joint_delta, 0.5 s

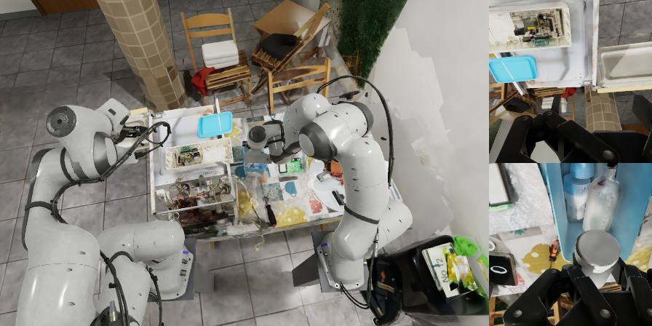R joints 26 39 1 -116 -72 167 101, 543 -44 162, 40 -3 -92, 10 99 2, 43. L joints 4 -63 8 -160 2 127 6, 352 407 593, 49 -2 -87, -1 100 -3, 88. Camera -174 32 1330, 47 -1 -88, -5 -100 -2

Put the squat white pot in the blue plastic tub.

R535569469548458501555460 L500500500500500500500501
